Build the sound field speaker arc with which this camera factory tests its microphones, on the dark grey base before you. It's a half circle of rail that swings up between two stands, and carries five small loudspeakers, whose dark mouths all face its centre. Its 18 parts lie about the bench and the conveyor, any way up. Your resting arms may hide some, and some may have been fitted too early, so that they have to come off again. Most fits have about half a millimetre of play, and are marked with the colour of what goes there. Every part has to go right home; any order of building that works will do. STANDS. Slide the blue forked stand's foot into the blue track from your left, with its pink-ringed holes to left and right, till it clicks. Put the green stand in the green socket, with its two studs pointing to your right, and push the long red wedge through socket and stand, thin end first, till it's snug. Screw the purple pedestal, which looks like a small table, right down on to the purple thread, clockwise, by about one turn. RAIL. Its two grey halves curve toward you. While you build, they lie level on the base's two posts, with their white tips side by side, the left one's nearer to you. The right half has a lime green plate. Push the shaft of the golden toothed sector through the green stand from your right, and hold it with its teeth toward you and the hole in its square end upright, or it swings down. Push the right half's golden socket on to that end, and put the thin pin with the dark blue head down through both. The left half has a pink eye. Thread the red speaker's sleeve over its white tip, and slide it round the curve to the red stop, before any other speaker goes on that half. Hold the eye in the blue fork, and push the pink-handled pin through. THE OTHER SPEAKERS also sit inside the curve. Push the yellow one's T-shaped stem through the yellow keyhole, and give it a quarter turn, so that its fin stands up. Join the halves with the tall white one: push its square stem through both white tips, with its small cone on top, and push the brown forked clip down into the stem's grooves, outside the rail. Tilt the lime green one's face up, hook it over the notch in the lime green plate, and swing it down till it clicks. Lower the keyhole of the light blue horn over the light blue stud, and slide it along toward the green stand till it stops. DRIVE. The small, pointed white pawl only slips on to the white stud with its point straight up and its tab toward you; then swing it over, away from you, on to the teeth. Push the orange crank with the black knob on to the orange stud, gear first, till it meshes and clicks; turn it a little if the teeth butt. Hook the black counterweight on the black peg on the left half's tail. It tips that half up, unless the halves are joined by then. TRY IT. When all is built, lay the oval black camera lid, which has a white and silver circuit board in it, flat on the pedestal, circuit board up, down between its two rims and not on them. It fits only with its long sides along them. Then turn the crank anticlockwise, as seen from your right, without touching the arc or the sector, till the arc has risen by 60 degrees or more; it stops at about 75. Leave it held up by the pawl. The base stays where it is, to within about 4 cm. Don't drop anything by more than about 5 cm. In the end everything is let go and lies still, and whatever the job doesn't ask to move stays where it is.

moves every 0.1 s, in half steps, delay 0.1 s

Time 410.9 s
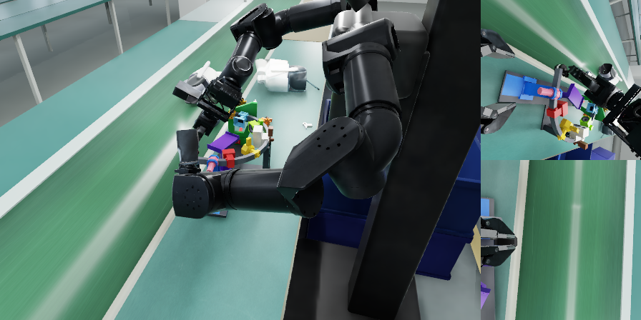C535 R462650489450586509518500598009e525580559 L472647439496555583600497507063e544578362

hold
hold
R498504501
R493506502502498501491
R489508503502498499491
R493504504
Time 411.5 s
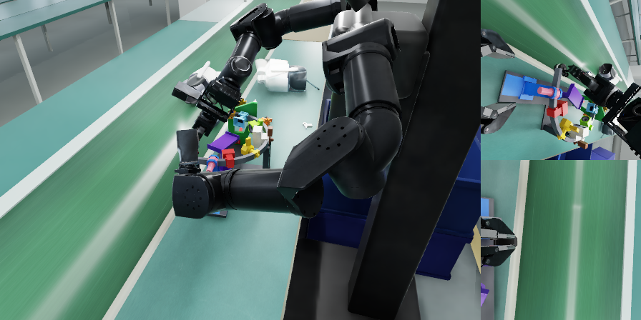C535 R461651489450586509517499599009e524580559 L472647439496555583600497507063e544578362

R495500505
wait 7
R501502502
R505502504
R508500502
R508500500
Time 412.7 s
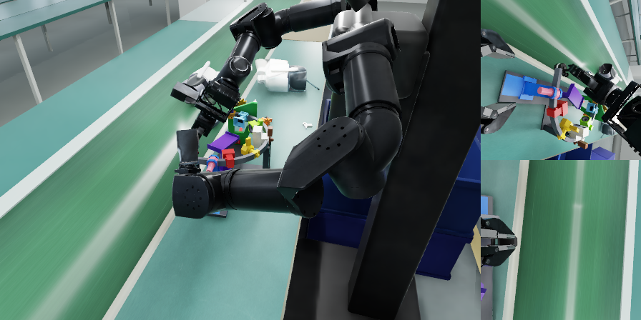C535 R461651490451586509516499599009e524580559 L472647439496555583600497507063e544578362

R509502498
R511502499
R513502497
R518504497
R516506496
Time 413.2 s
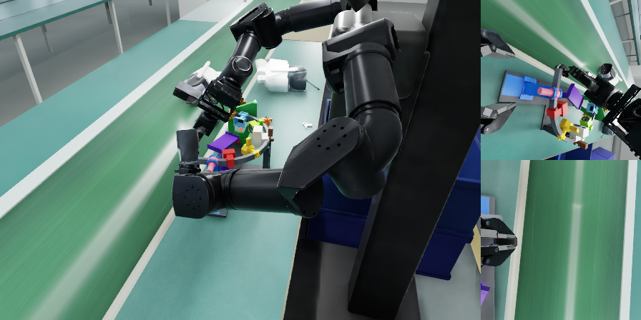C535 R462650490450586510517499599009e525580560 L472647439496555583600497507063e544578362

R500500500500500500491
hold
hold
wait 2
R499502496
R493506494499500498491
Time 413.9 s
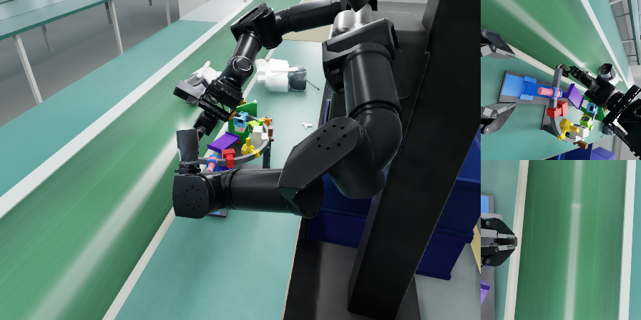C535 R462650490449586510517499599009e525580560 L472647439496555583600497507063e544578362

R489506495
R492502498
hold
hold
hold
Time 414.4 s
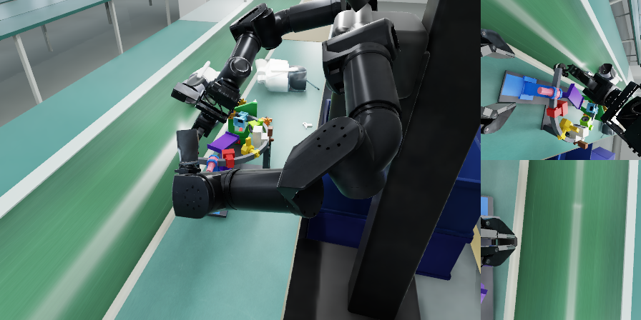C535 R461651490451586509517499599009e524580559 L472647439496555583600497507063e544578362

R498498501501500498491
hold
R499498502
R504498501
R508500500
R508502502
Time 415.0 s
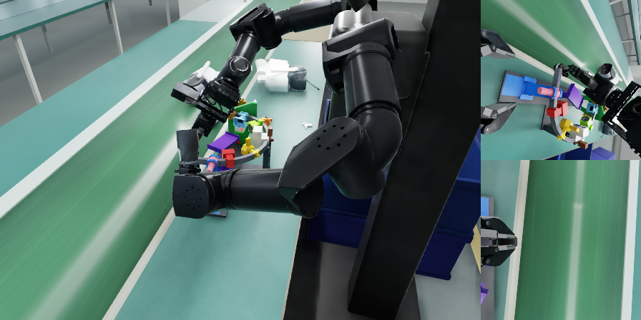C535 R461651489451587510517499599009e524580559 L472647439496555583600497507063e544578362

R508502502
R510504501
R515504500
R517504498
R510504501
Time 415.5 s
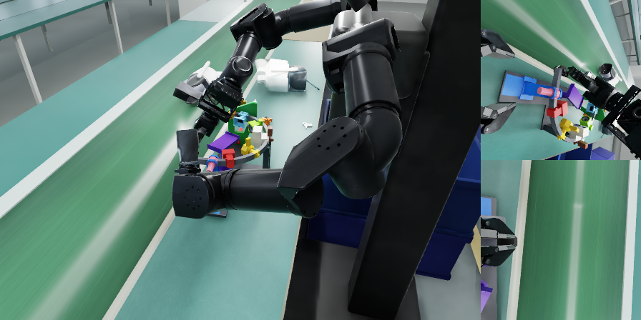C535 R463650489451586510517499599009e524580559 L472647439496555583600497507063e544578362

R515506500e499492504
R519506499e498490506
R500500500500500500491
R500500500
hold
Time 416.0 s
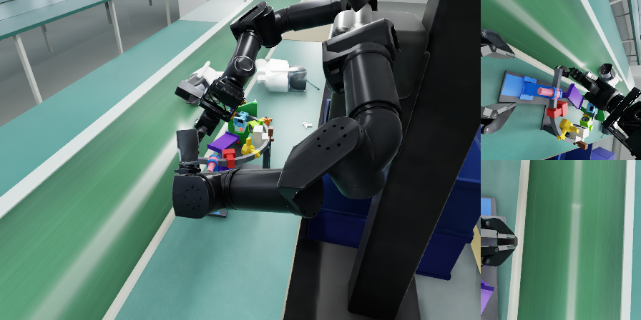C535 R463650489450586510518500598009e524579560 L472647439496555583600497507063e544578362

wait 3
R506502500
R508502500
R513502499
R500500500
R500500500500500500491
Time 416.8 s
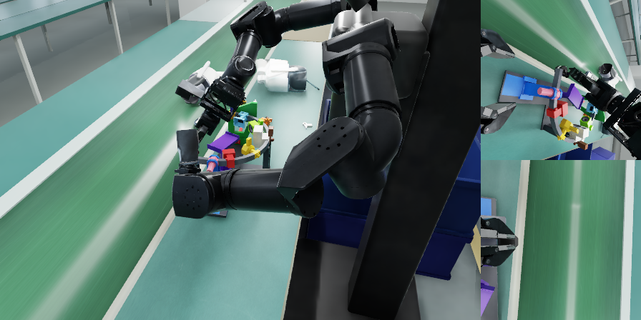C535 R464650489449586510518500598009e524579560 L472647439496555583600497507063e544578362

hold
hold
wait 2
R496500501
R489500503
R485500502
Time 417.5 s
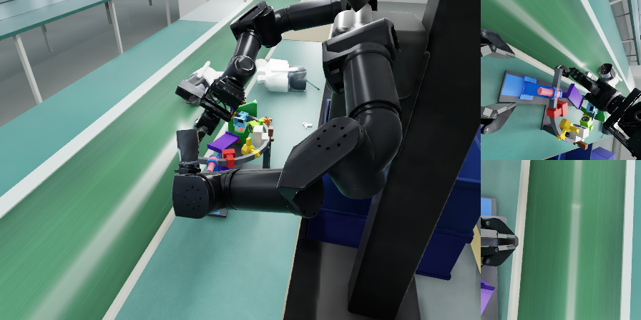C535 R463650490450586510518500598009e524579560 L472647439496555583600497507063e544578362

R487502503501500498491
R489506501
R490508499502498499491
R494504498
hold
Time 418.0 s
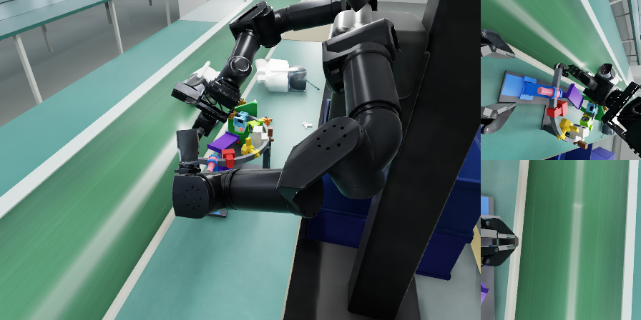C535 R461651490451587510517499599009e524579559 L472647439496555583600497507063e544578362

hold
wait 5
R499498502499500498491
R497498503
R499496504
R503496503
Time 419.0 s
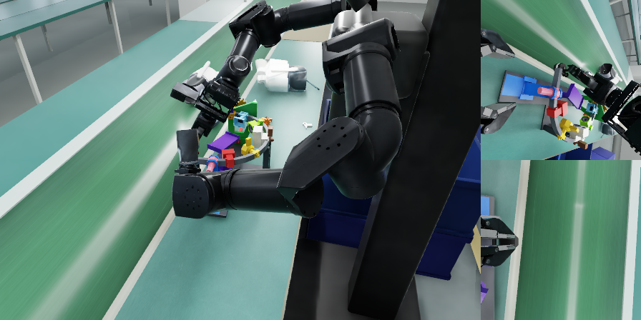C535 R461651490452587510517498599009e524578558 L472647439496555583600497507063e544578362

R506498500
R506498500
R508500500
R511502499
R513502497
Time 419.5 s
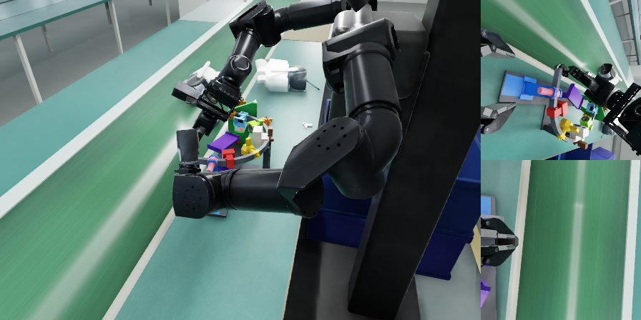C535 R462650490451587510517498599009e524578559 L472647439496555583600497507063e544578362

R517502498
R510502501
R513504499
R500500500500500500491
hold
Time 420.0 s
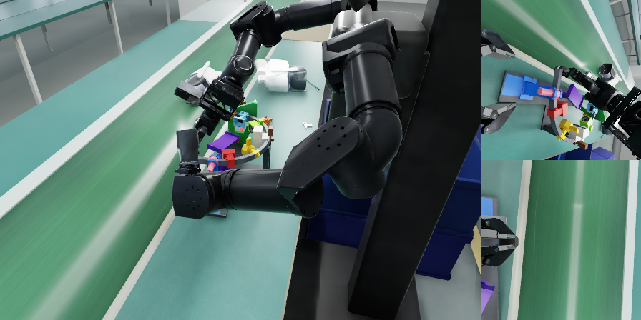C535 R464650490451586510517499599009e524579560 L472647439496555583600497507063e544578362

hold
hold
hold
R498500499
R492502500
R487502503
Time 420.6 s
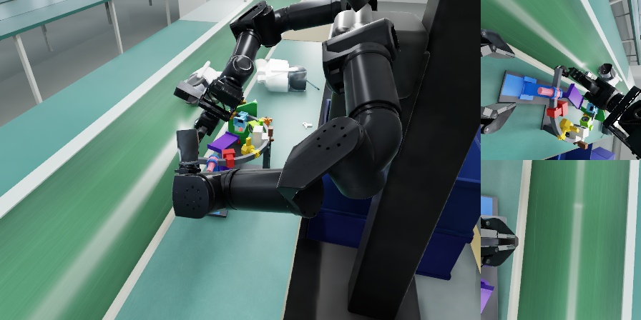C535 R463650490451587510517499599009e524578560 L472647439496555583600497507063e544578362

R484500504
R490500514
R496498522
R509498534
R518498538
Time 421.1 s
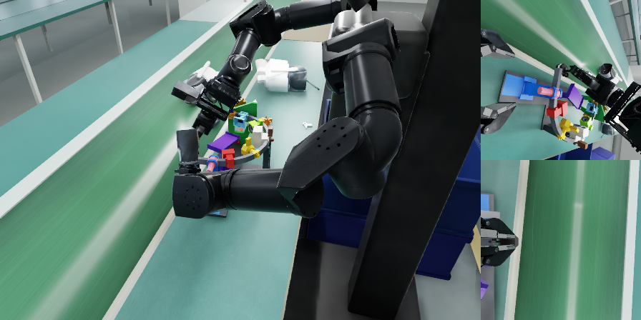C535 R462651492451587509517499599009e524578561 L472647439496555583600497507063e544578362

R534500528
R543500516
R547504494e503498511
R541506486e500496500
R525500490
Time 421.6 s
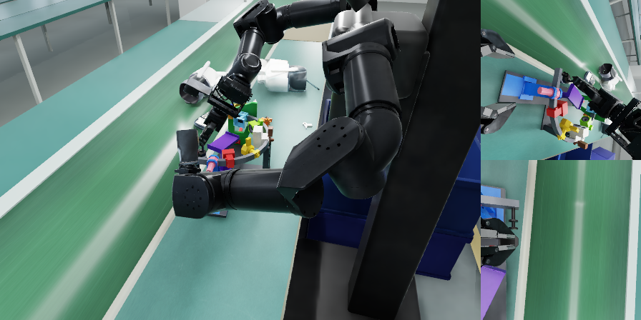C535 R471651496451587510517499598009e526578567 L472647439496555583600497507063e544578362

R512500485
R505500481
R506502477
R504502487
R498502491e491488487
